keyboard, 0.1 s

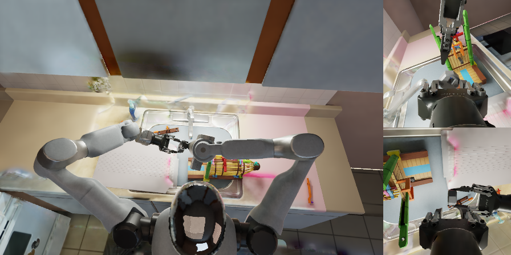R -20 1015 517, -27 82 50, -93 -35 7, 45. L -49 1071 529, 82 58 0, -22 32 -92, 51. Camera 1228, 1 85 52, 100 -1 0

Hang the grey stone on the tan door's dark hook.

R> d13 r9 s3 k1 l2 L> d3 f4 s4 k3 q1 l1 x41
